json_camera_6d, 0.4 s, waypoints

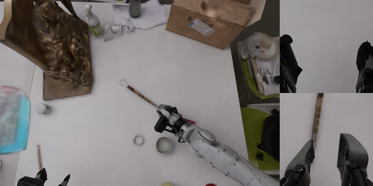R 101 77 836, -65 -53 54, 43 -85 -31, 32. L -315 310 641, 14 -57 81, 98 18 -4, 80. Camera 940, 0 -25 -97
{"right": {"position": [0.101, 0.077, 0.836], "rotation": [-0.622, -0.035, -0.783, 0.434, -0.847, -0.307], "gripper": 0.032}, "left": {"position": [-0.315, 0.310, 0.641], "rotation": [0.119, -0.799, -0.590, 0.983, 0.178, -0.042], "gripper": 0.080}}

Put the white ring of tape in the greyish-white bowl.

{"right": {"position": [0.052, 0.104, 0.859], "rotation": [-0.690, -0.319, -0.650, 0.487, -0.869, -0.090], "gripper": 0.030}, "left": {"position": [-0.315, 0.310, 0.641], "rotation": [0.119, -0.799, -0.590, 0.983, 0.178, -0.042], "gripper": 0.080}}
